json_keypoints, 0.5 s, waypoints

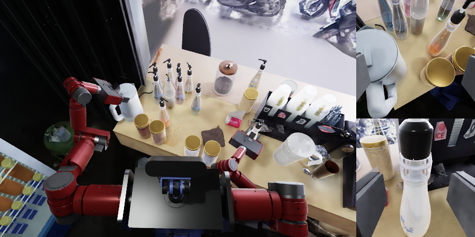R 388 -396 219, 75 -57 -33, -61 -80 0, 54. L 526 301 355, 40 -50 -77, -74 -67 5, 78. Camera -128 -8 1232, 51 1 -86, 3 -100 0
{"right": {"points": [297.4, -327.6, 258.4, 410.1, -366.8, 219.4, 365.4, -425.6, 219.2]}, "left": {"points": [477.8, 360.2, 447.3, 489.7, 267.8, 357.2, 562.3, 333.4, 352.6]}}

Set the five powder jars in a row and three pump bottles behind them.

{"right": {"points": [328.4, -349.8, 243.0, 441.1, -388.9, 204.2, 396.5, -447.7, 203.9]}, "left": {"points": [477.6, 359.9, 447.4, 489.6, 267.5, 357.3, 562.2, 333.2, 352.9]}}
